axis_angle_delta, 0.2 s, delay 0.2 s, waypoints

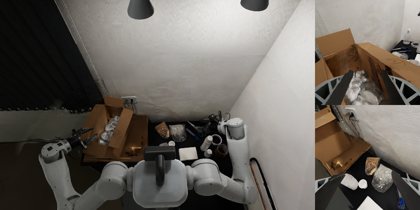R 367 -257 379, 44 65 -63, 66 -70 -26, 82. L 322 407 413, 64 -67 -37, -75 -65 -12, 50. Camera -140 -7 1421, 54 1 -84, -2 -100 -3

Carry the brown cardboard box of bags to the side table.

right position: 3.9 10.1 2.2; rotation: -0.43 0.00 0.90 11.4
left position: 2.5 0.4 -1.7; rotation: 0.54 0.24 -0.81 21.0; gripper: 4.9
